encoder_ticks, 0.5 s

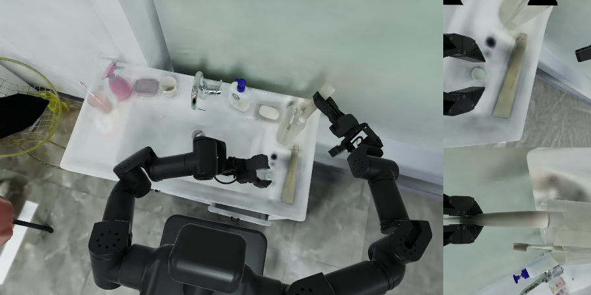R joints -71 -64 86 -72 78 -5 -29, 668 -276 199, 74 66 -15, -55 72 43, 12. L joints -50 20 -61 -113 55 73 2, 366 -157 48, 17 -61 -77, -96 -28 0, 48. Camera 149 -21 1158, 25 6 -97, 21 -98 0
1236,1323,3025,1225,2940,1992,1723,12,1480,2278,1359,767,2675,2874,2066,48

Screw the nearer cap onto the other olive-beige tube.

1228,1425,3046,1416,2930,1895,1575,0,1473,2278,1327,797,2674,2831,2067,48
